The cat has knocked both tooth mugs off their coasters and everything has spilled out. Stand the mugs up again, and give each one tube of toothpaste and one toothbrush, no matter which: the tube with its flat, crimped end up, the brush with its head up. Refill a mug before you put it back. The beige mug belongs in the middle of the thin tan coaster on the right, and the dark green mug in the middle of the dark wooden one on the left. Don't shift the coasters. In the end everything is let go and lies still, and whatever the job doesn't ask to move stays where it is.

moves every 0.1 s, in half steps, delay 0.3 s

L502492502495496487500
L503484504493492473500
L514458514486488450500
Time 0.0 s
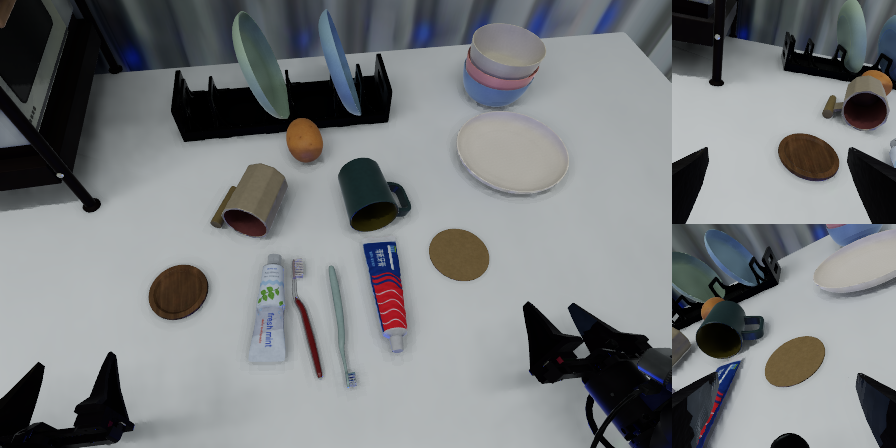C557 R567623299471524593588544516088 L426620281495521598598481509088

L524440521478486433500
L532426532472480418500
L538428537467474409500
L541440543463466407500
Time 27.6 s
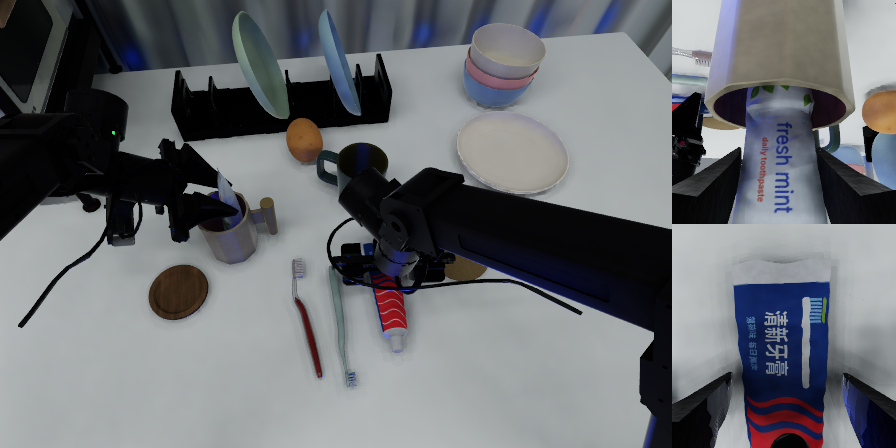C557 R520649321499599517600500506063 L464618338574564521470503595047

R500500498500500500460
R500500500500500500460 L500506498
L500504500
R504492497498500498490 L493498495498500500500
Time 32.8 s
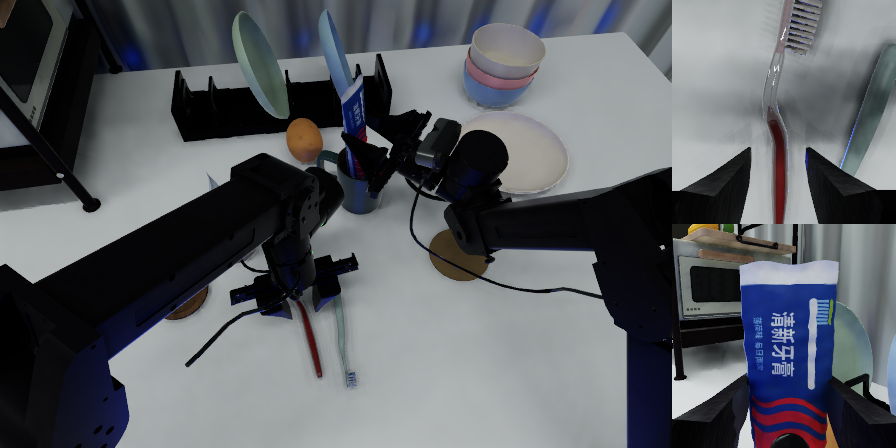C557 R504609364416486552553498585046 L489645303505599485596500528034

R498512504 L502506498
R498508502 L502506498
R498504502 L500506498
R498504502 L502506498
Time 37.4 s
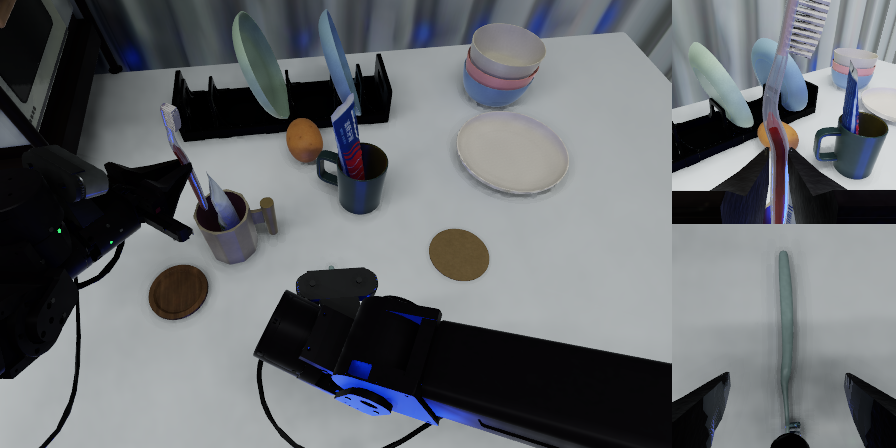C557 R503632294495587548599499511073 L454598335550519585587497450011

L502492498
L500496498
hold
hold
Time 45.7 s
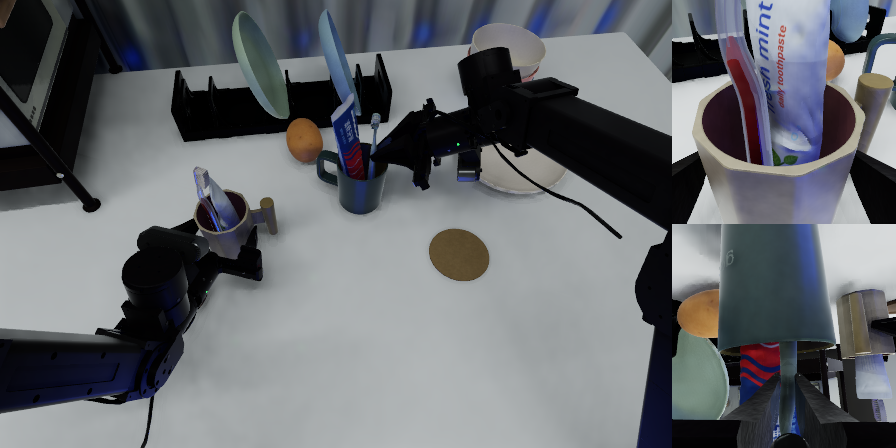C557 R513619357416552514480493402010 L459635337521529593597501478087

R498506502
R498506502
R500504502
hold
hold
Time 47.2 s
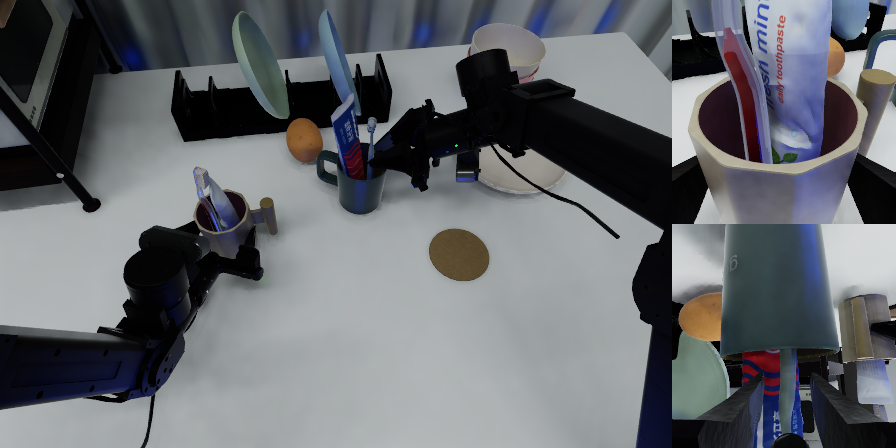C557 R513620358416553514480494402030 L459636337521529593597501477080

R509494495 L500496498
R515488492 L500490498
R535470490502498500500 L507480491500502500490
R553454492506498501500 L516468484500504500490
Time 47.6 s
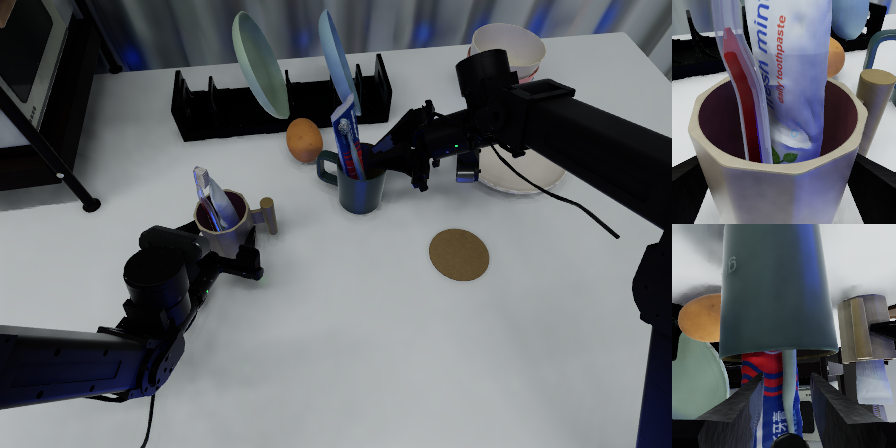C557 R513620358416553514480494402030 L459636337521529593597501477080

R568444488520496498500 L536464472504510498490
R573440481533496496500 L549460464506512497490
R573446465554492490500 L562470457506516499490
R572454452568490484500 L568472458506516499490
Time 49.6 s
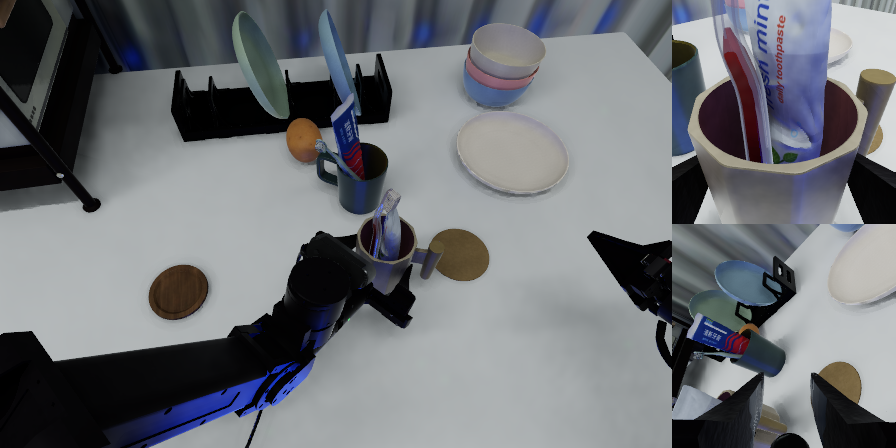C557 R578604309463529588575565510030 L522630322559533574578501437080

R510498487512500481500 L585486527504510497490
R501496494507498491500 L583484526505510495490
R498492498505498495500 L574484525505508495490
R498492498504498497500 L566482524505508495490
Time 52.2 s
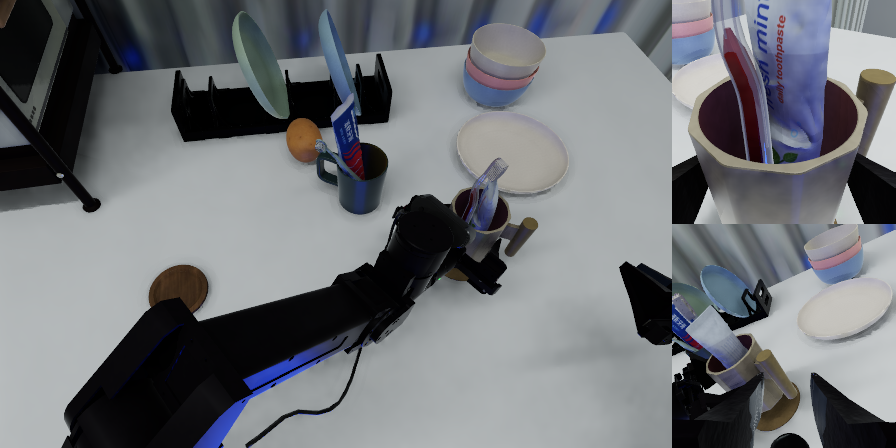C557 R584605304471524593588544516030 L552628331570529566568501427080

L498530498
L498520498
L498512498
L498506498
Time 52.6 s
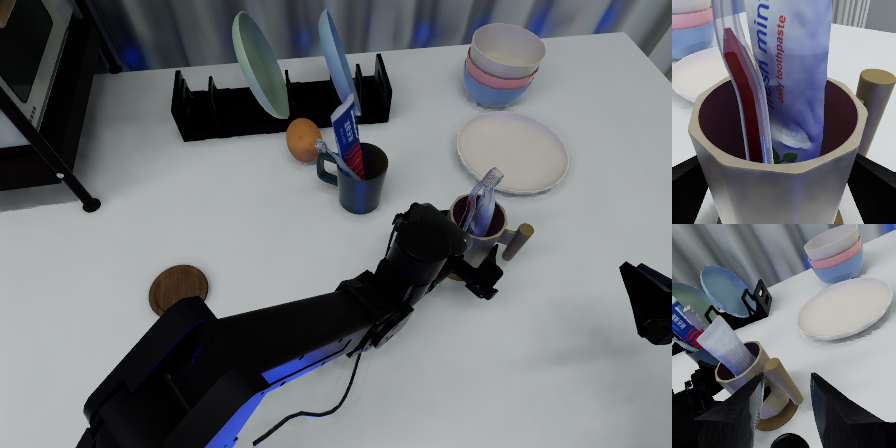C557 R584605304471524593588544516030 L553633332569529566569501427080

L498506498
L498506498
L498506498
L498508498
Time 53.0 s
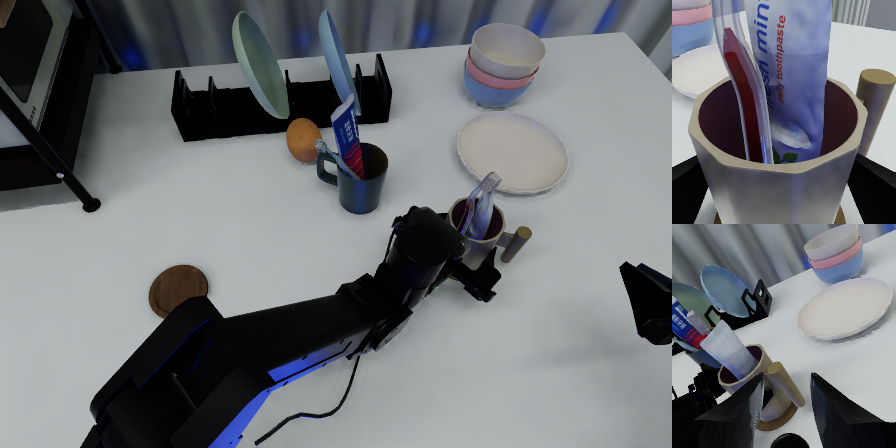C557 R584605304471524593588544516030 L553634332569528566569501427080

L498506498
hold
hold
hold
hold
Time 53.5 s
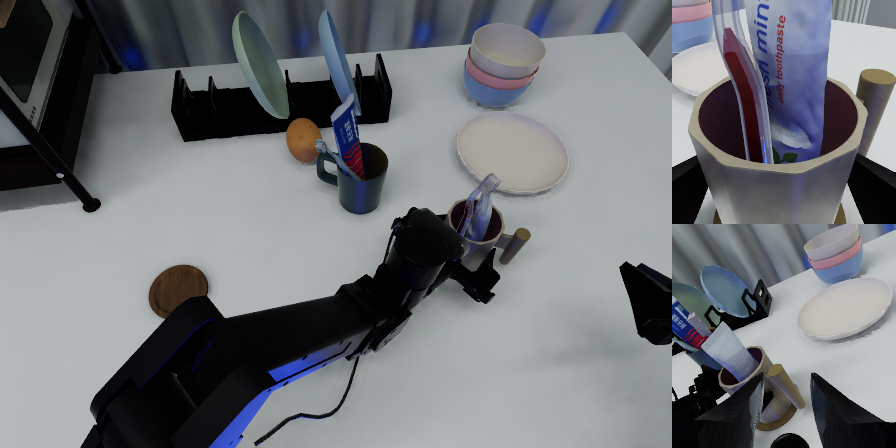C557 R584605304471524593588544516030 L552635331569529566569501427080

L500500500500500502514
L500500500500500502508
L500500500500500502507
L498508498
L498512498
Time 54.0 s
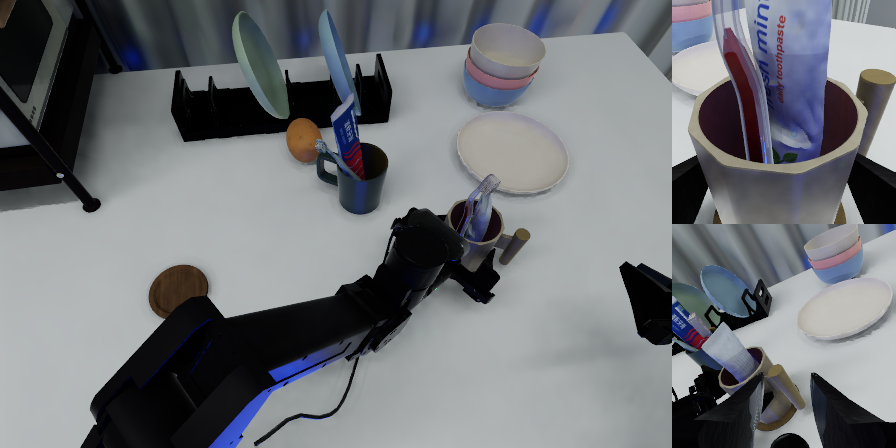C557 R584605304471524593588544516030 L552635331569528566569501427083

L498510498
L493502493
L487494488500500500500
L473484477
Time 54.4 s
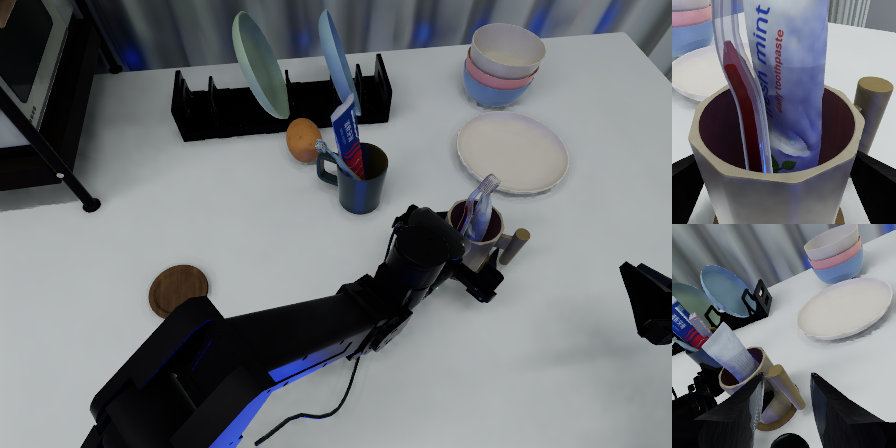C557 R584605304471524593588544516030 L553635331569529566569501427087

L460478467
L446470463500494498500
L436466466500490498500
L419476490500472498500
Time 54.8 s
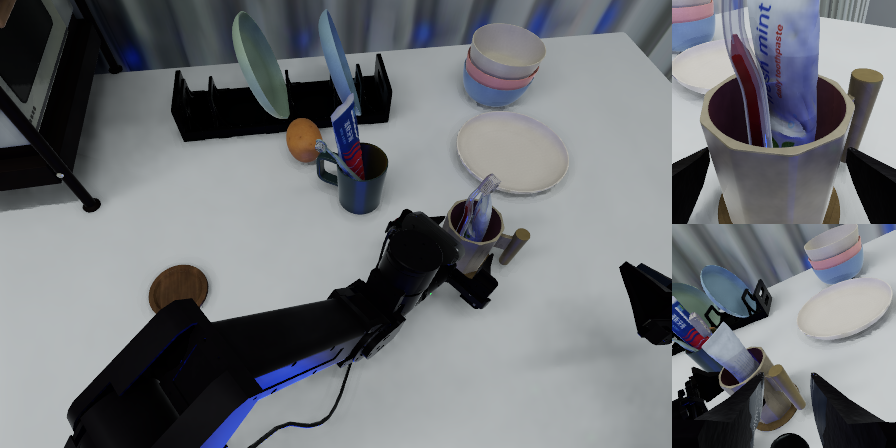C557 R584605304471524593588544516030 L548633327569530566569501427087

L406486513500456498500
L389500547498438500500
L383506566498426498500
L391508571498428498500
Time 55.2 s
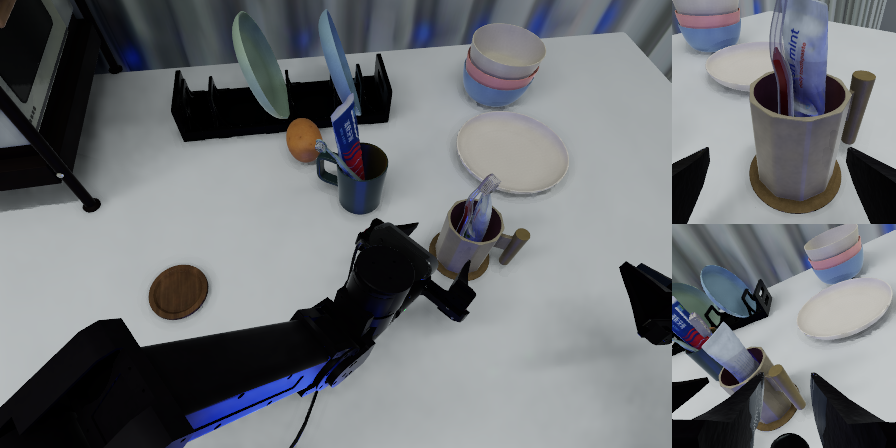C557 R584605304471524593588544516030 L534628323559529575579502438087

L403510565498434498500
L434514544496454500500
L454514529496470500500
L476512513498486502500
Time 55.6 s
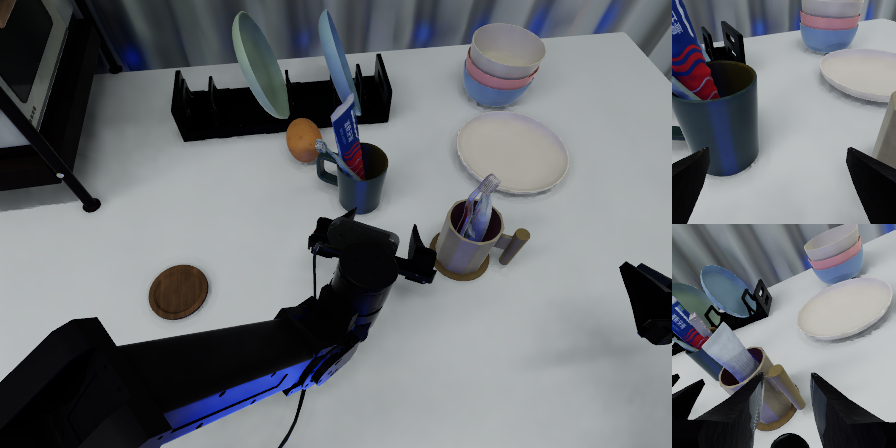C557 R584605304471524593588544516030 L517627334526528592596501473087

L489512505498494502500
L496510502
L496510500
L496510500
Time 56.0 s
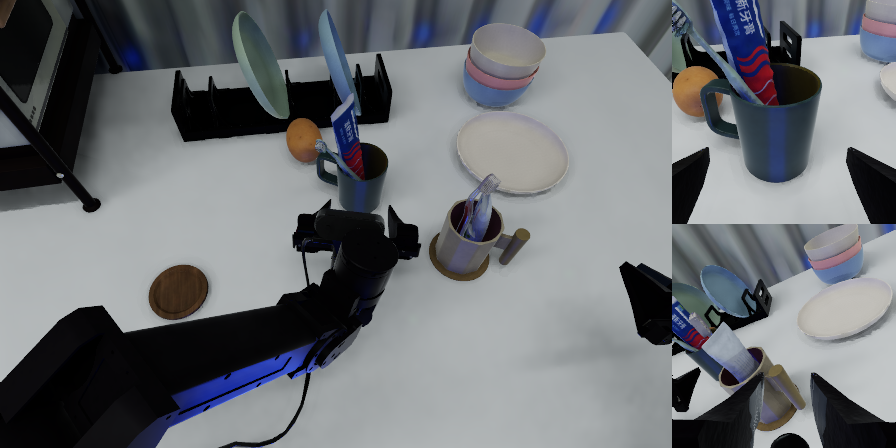C557 R584605304471524593588544516030 L510627339510528595599501490087

L496510502
L496510500
L498506500
hold
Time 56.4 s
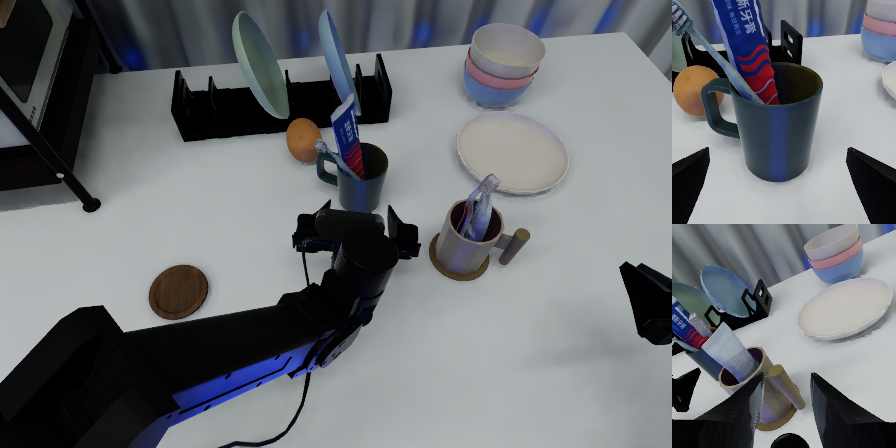C557 R584605304471524593588544516030 L510628339510529595599501490087

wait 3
L503506512
L503510523
L506516547
L508516565
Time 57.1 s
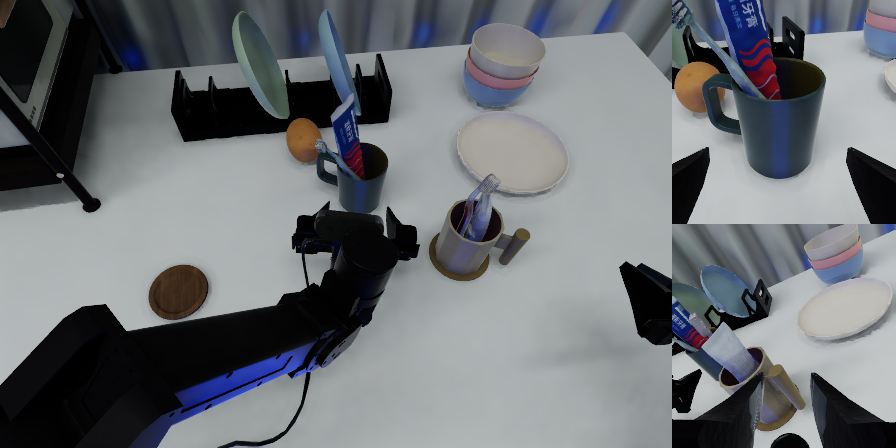C557 R584605304471524593588544516030 L510629340509529595600501490087

L508520567
L508520563
L512516554
L511512546
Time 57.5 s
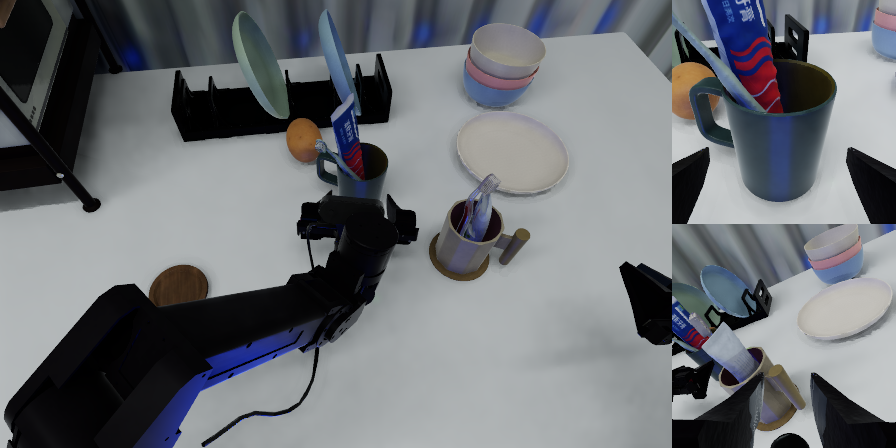C557 R584605304471524593588544516030 L510632349508529595600500492087

L509506529
L506504517
L505502507
L504500502
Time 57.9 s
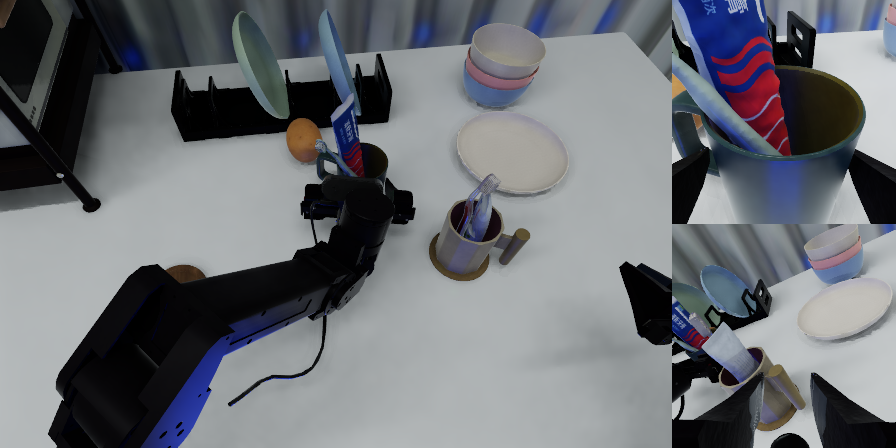C557 R584605304471524593588544516030 L511635359508529595600500492087

L504500502
L504498502
L504498502
L504500500
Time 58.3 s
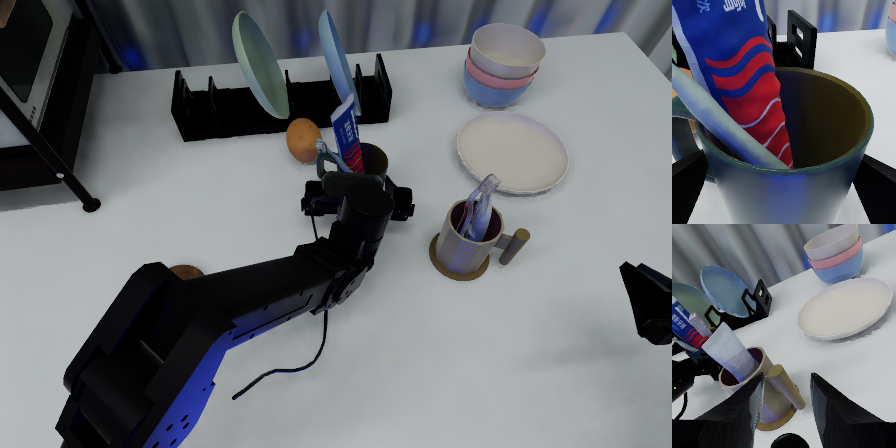C557 R584605304471524593588544516030 L511635360508530595600500492087

hold
hold
hold
hold
hold
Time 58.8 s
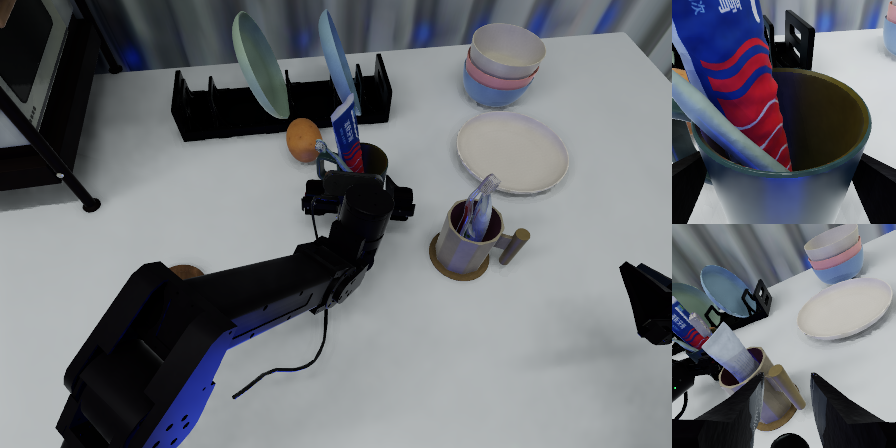C557 R584605304471524593588544516030 L511635361509530595600501491087

L502498500502500500460
L500498500502500500460
L500498500500500498460
L500498500500500498460
L500500500500500500460
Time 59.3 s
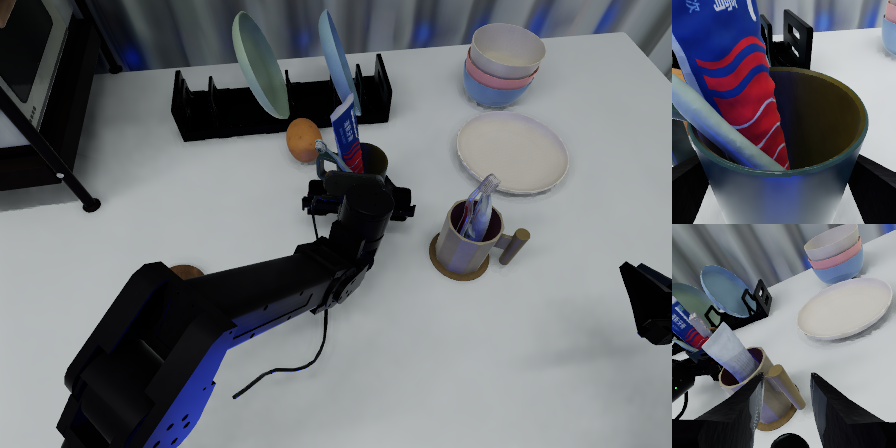C557 R584605304471524593588544516030 L512635361509530595600501490081

L500492500
L500486500
L491474495502500498490
L481464488
L460458479
L447452473506498497490
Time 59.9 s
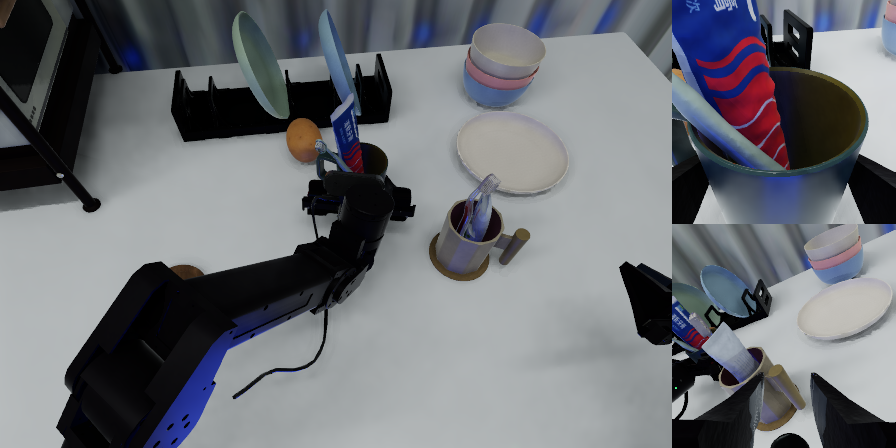C557 R584605304471524593588544516030 L511635360509530595600501490081

L433450470509498495490
L430450465511498493490
L430452463511500493490
L430454465511500493490
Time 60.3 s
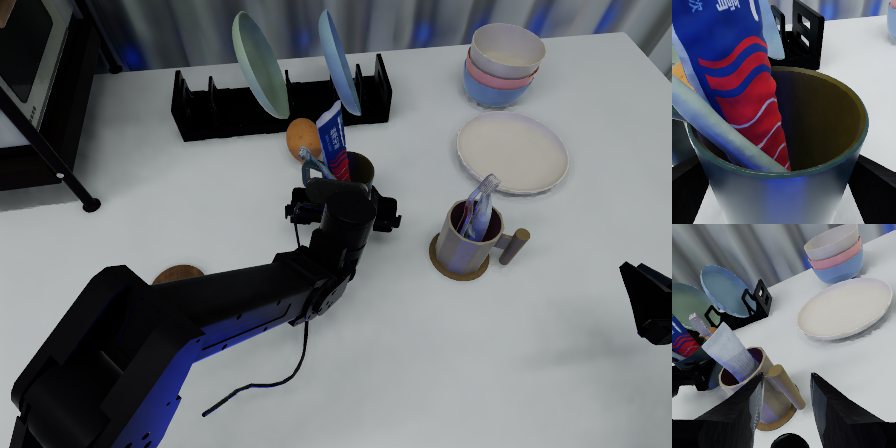C557 R584605304471524593588544516030 L502634353509534594599503489081

L432456463511500493490
L430458463511500495490
L432460463511500495490
L432460463511500495490
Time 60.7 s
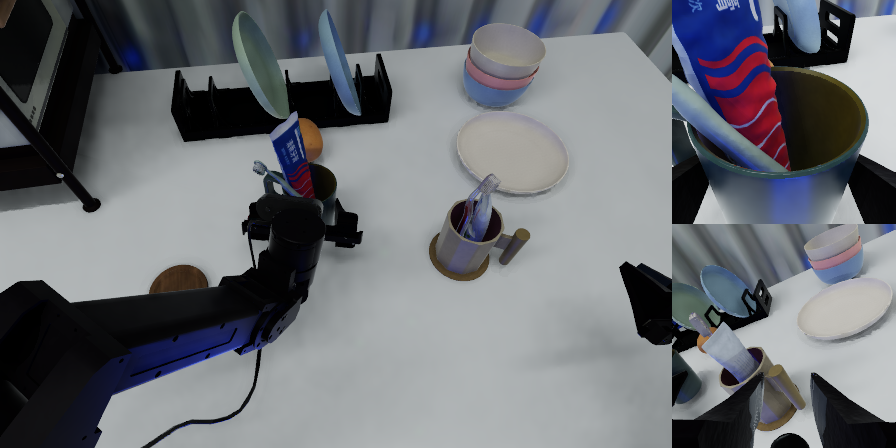C557 R584605304471524593588544516030 L489632346509534594599502489081

L432460463511500495490
L432460463513502495490
L432464463513502495490
L432466463511502495490
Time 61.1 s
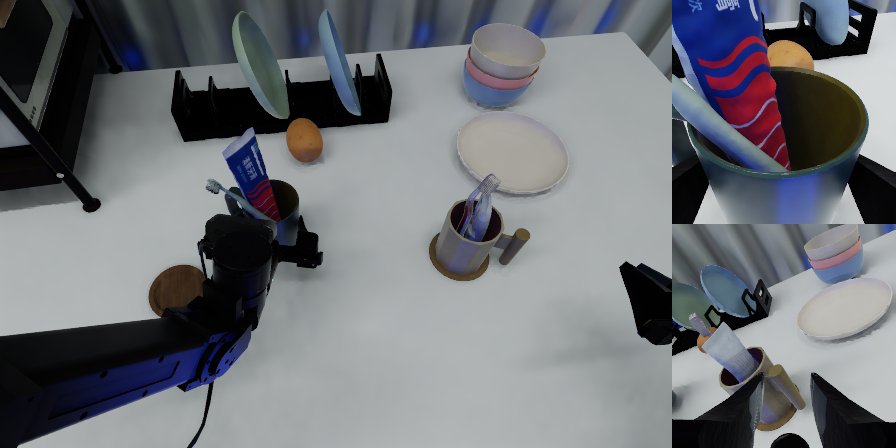C557 R584605304471524593588544516030 L475631337509534593599502489081

L432466463511502495490
L432466463513502495490
L432468461512502497490
L432468461512502497490
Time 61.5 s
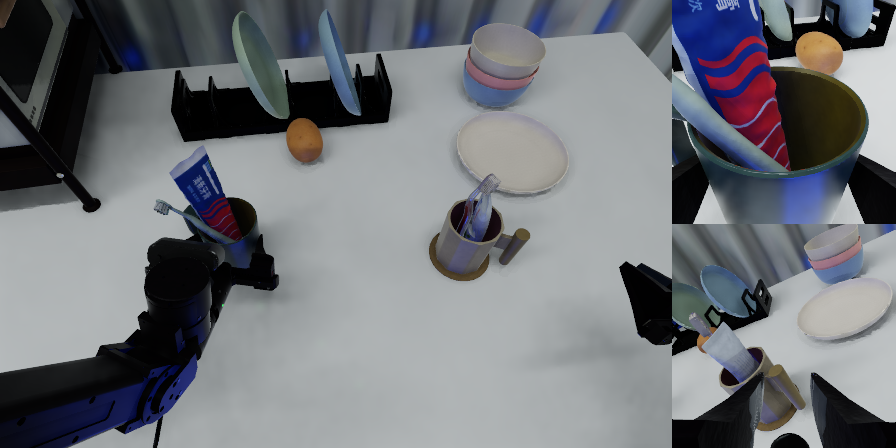C557 R584605304471524593588544516030 L461631328510535593599501489081

L437468468512500497490
L443470473512500499490
L462470483512500499490
L477470491512502499490
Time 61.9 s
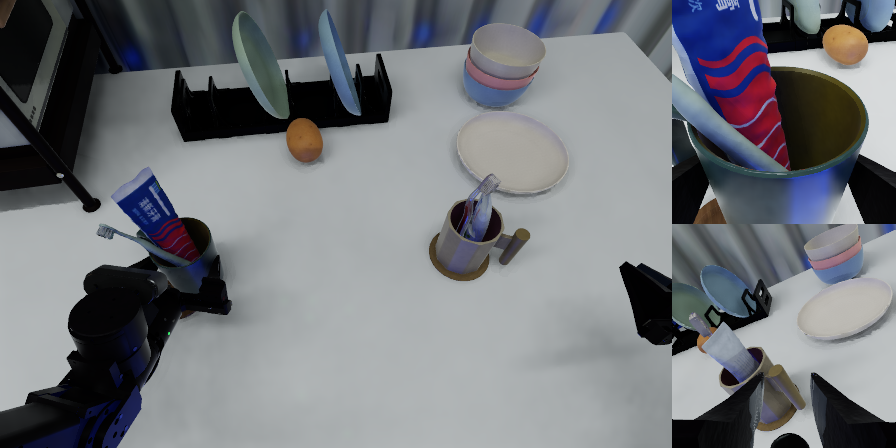C557 R584605304471524593588544516030 L447630319510534593599501489081

L492470499512502499490
L500470504512502499490
L501468506512502499490
L501468506512500499490
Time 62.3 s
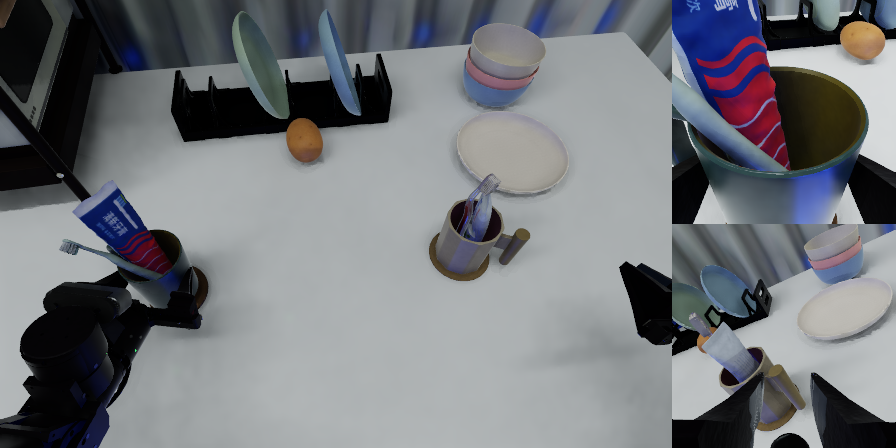C557 R584605304471524593588544516030 L439631315509534593600500490081

L503470506512500499490
L501472506510500499490
L499478506508500499490
L500486504
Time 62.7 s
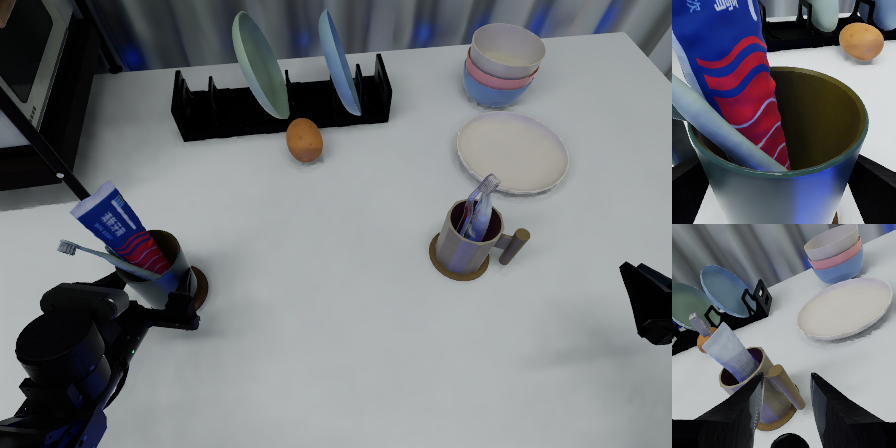C557 R584605304471524593588544516030 L439630315509534594599500490081

L502492502
L500494502
L500496502
hold
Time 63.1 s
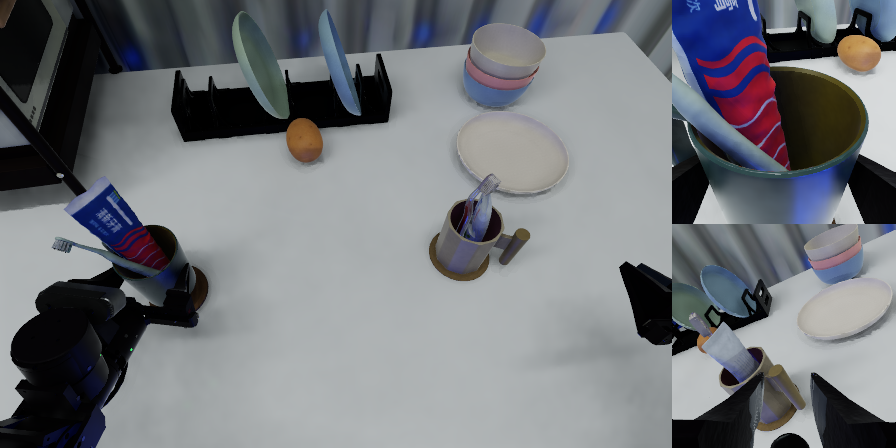C557 R584605304471524593588544516030 L439627315509530595599500490081

hold
hold
hold
L500502502502500500490
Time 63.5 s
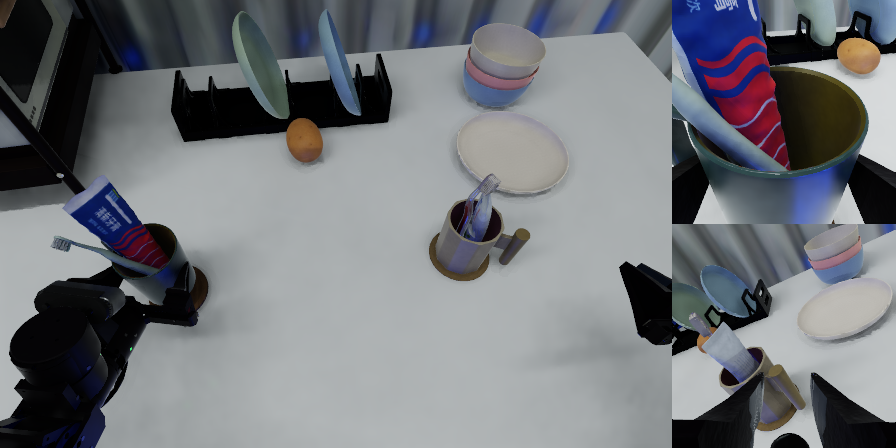C557 R584605304471524593588544516030 L439627316510530595599500490081

L500504502
L500518500
L500530498
L498534496
L500526498
L500516498
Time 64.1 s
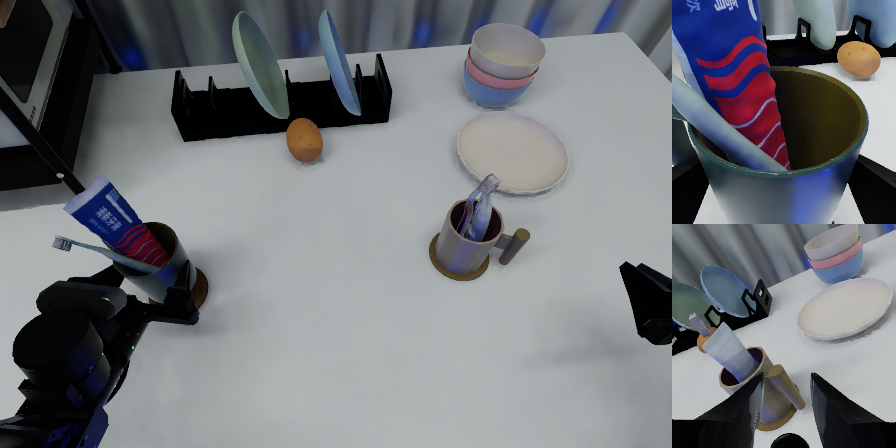C557 R584605304471524593588544516030 L439628316510528595599500490081

L500512498498500500490
L498508496
L500508496
L500510496
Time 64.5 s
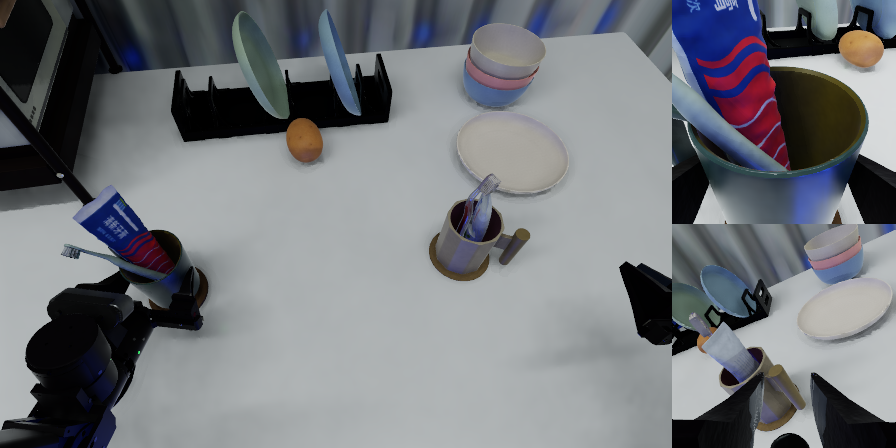C557 R584605304471524593588544516030 L439632316510528595599500490081

L498510496
L500508496
L500508496
L498506498
L500504498
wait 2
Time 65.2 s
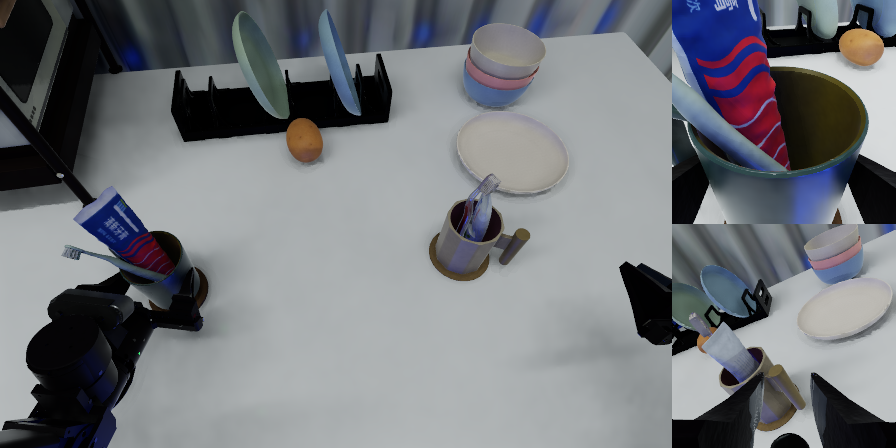C557 R584605304471524593588544516030 L439632316510529595599500490081

hold
hold
L500500500500500500514
L500500500500500500508
L500500500500500500507
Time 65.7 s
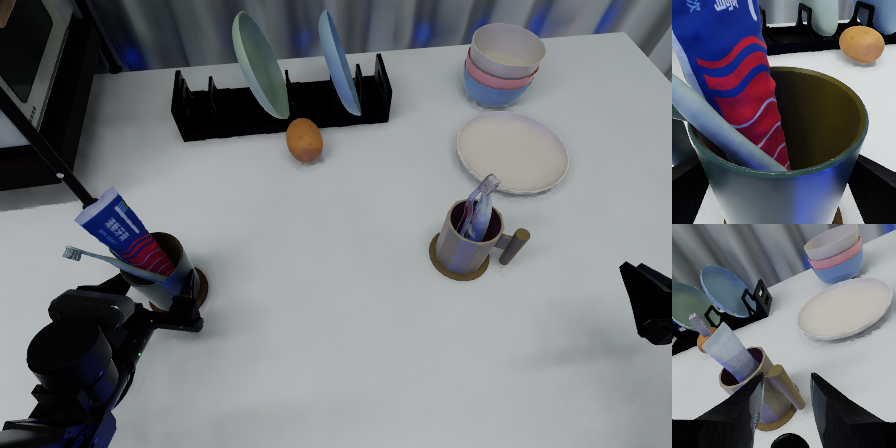C557 R584605304471524593588544516030 L439633316510530595599500490081

L500510498
L498512496
L498512496
L498510486494500499500
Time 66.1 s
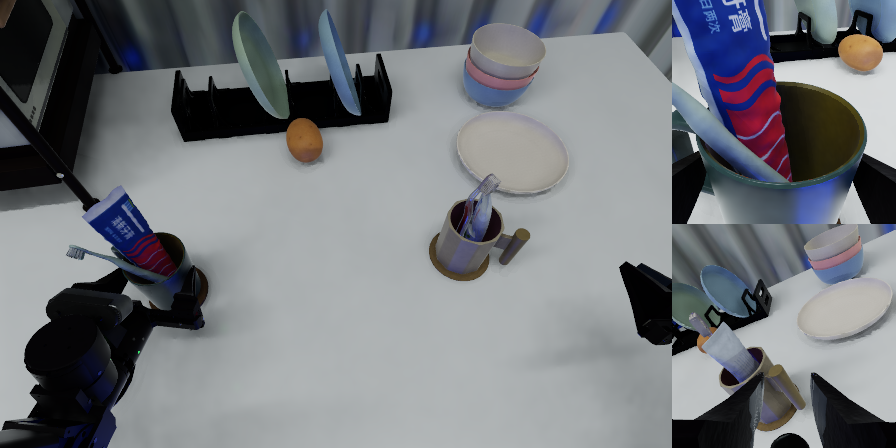C557 R584605304471524593588544516030 L439631316510527596599500490087

L497508475494500501500
L494498453492500501500
L492492435492500501500
L491482424494500499500
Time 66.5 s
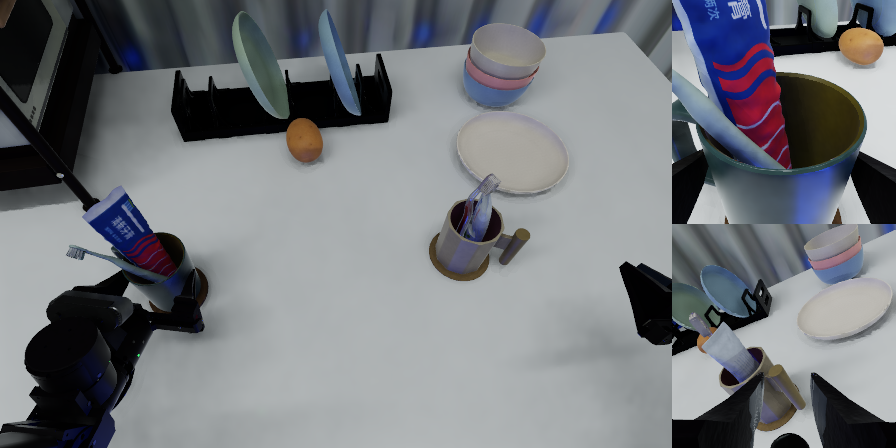C557 R584605304471524593588544516030 L439632315510529595599500490087

L491478422494500499500
L494464437498502500500
L496460449498502500500
L498468468498502500500
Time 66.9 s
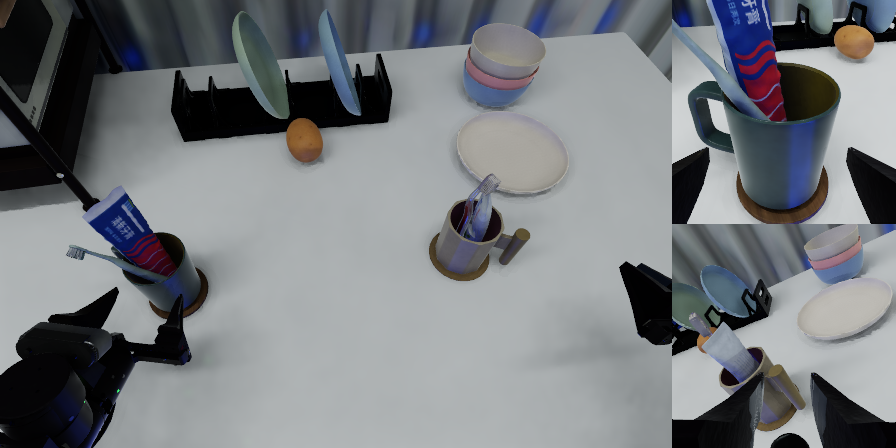C557 R584605304471524593588544516030 L438628303509530595600500490087

L498476482498500500500
L501488494
L500494498
hold
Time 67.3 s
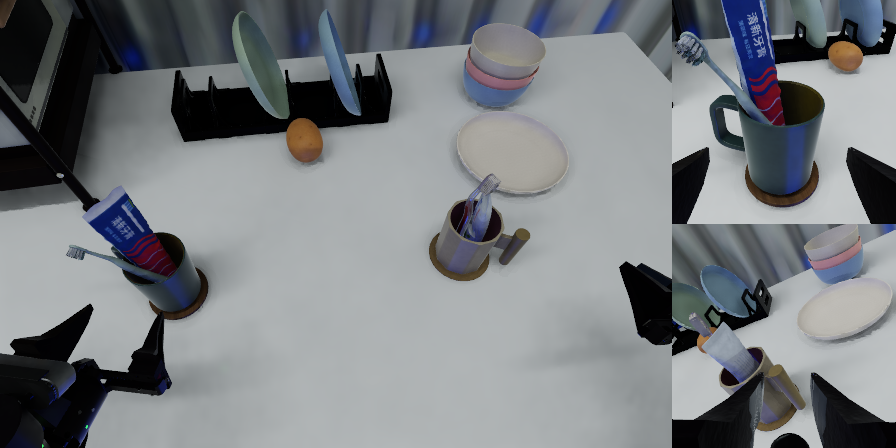C557 R584605304471524593588544516030 L437620295509529595600500490087

L500496502
L500494502
L500492502
L500496500
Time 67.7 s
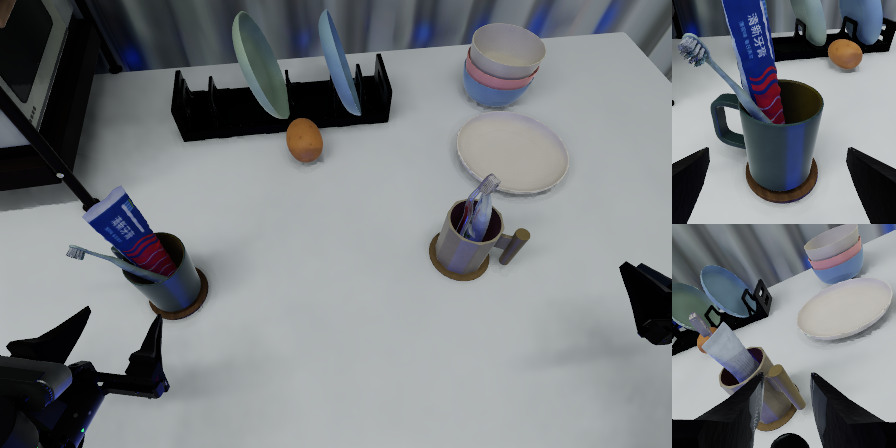C557 R584605304471524593589544516030 L437619294509530595600500490087

hold
hold
hold
hold
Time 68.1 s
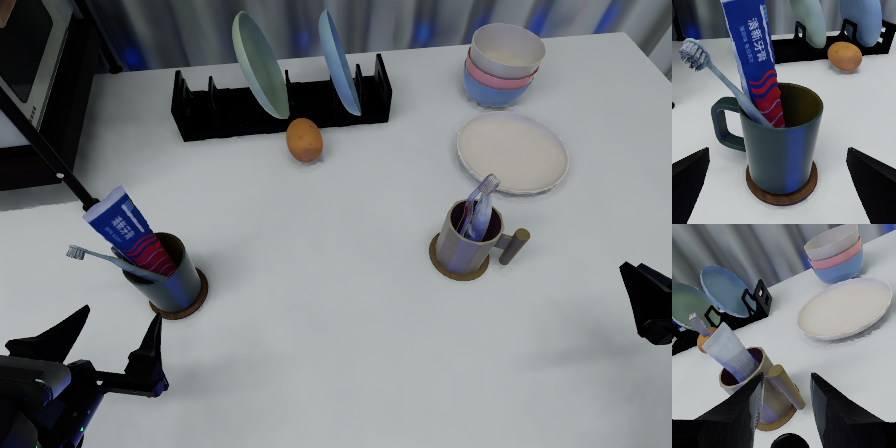C557 R584605304471524593589544516030 L437618294509529595600500490087

R500500500500500500540
R500500500500500500540
R500500500500500502540
R500500500500500500525
R500500500500500500513
hold
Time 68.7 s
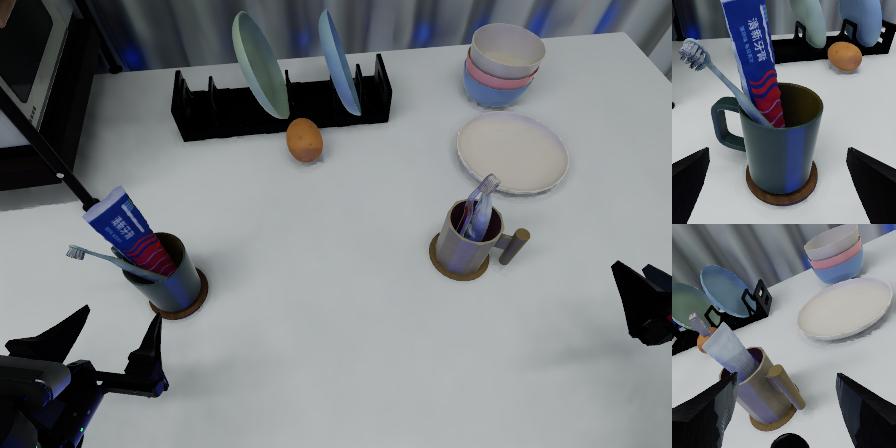C557 R584605304471524593589544516068 L437618294509529595600500490087

hold
hold
hold
hold
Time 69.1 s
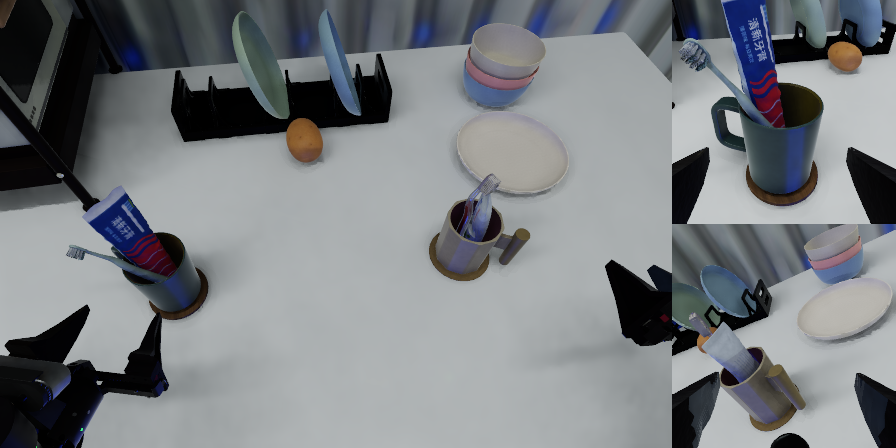C557 R584605304471524593589544516086 L437618294509529595600500490087

hold
hold
hold
hold
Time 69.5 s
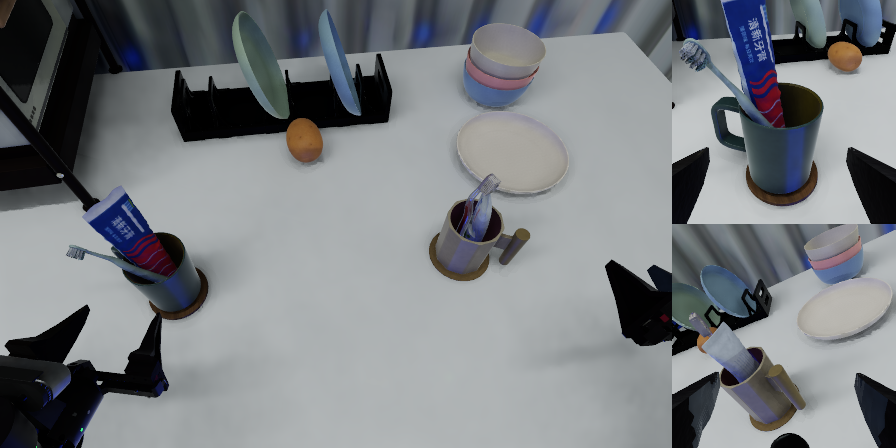C557 R584605304471524593589544516086 L437618294509529595600500490087

hold
hold
hold
hold
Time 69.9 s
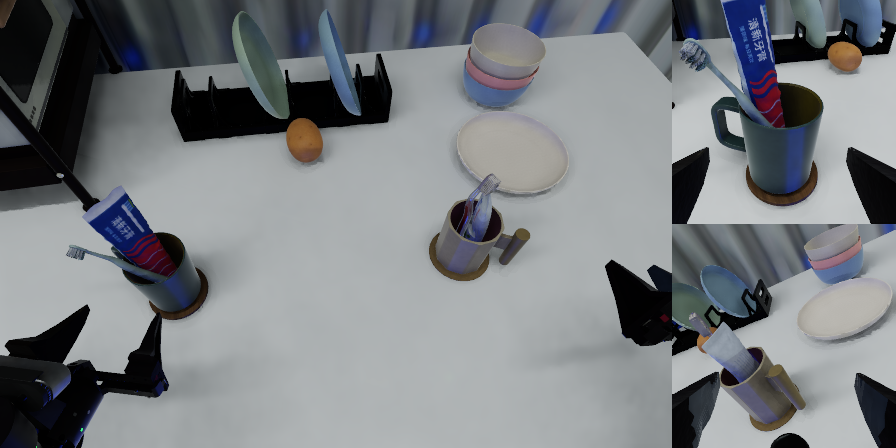C557 R584605304471524593589544516086 L437618294509529595600500490087

hold
hold
hold
hold
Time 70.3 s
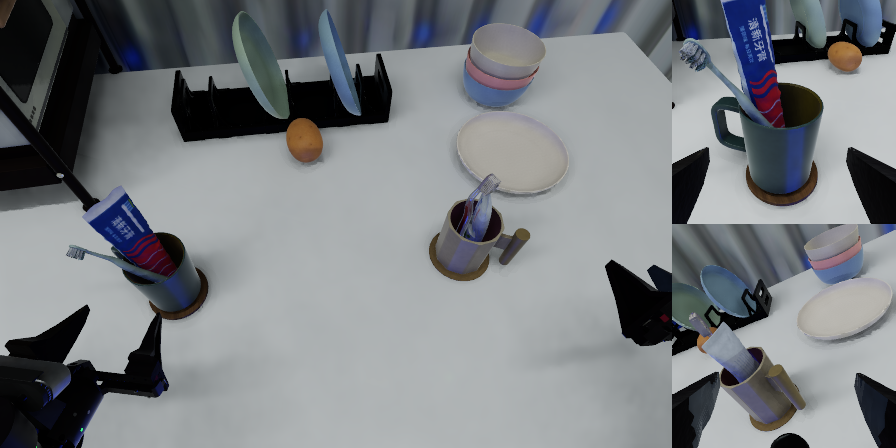C557 R584605304471524593589544516086 L437618294509529595600500490087

done
